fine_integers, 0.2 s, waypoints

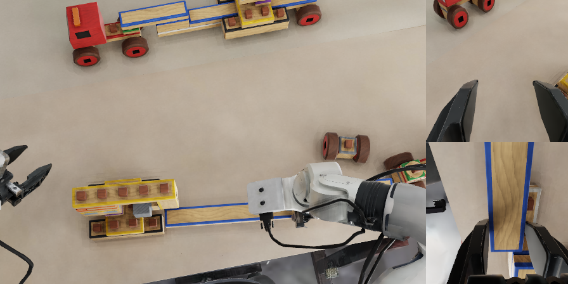R 226 -144 59, -2 0 -100, 100 -2 -2, 31. L 337 285 119, 65 -56 -51, -65 -76 0, 49. Camera 70 17 929, 31 -3 -95, -10 -100 0
22612,-14361,5863,-22380,-21828,214,3111,33725,28468,11939,23111,-8562,13168,4925

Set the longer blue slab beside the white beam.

24399,-14549,5641,-22427,-21829,202,0,33725,28483,11934,23114,-8561,13169,4932
